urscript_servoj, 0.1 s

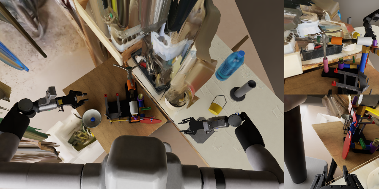R joints -8 73 -28 -91 41 -38 70, 237 -205 61, -10 93 -37, 98 16 14, 33. L joints -52 89 88 -90 -69 -28 -59, 360 287 140, 32 -88 -34, -94 -34 0, 23. Camera 46 10 1223, 30 -1 -95, 3 -100 1
servoj([-0.1323, 1.2729, -0.4925, -1.5963, 0.7192, -0.6698, 1.2132]) # right
rq_move(137) # right
servoj([-0.9056, 1.5460, 1.5433, -1.5651, -1.1986, -0.4889, -1.0221]) # left
rq_move(170) # left

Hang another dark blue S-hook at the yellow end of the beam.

servoj([-0.1237, 1.4343, -0.4630, -1.5682, 0.6450, -0.8018, 1.2439]) # right
rq_move(166) # left
